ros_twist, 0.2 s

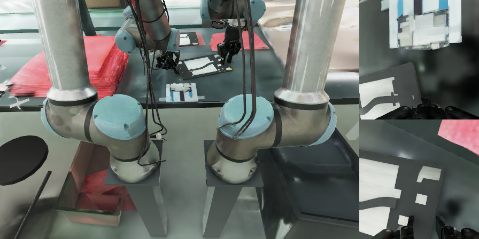R 543 -202 17, -7 12 -99, 49 -86 -14, 37. L 472 35 14, 2 -50 -87, -4 87 -50, 0. Camera -343 -10 565, 68 3 -74, 2 -100 -2

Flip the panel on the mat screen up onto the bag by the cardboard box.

right_twist: {linear: {x: -0.003, y: 0.008, z: -0.002}, angular: {x: 0.00, y: 0.00, z: 0.00}}
right_gripper: {position: 0.036}
left_twist: {linear: {x: 0.000, y: 0.000, z: 0.000}, angular: {x: 0.00, y: 0.00, z: 0.00}}
left_gripper: {position: 0.000}
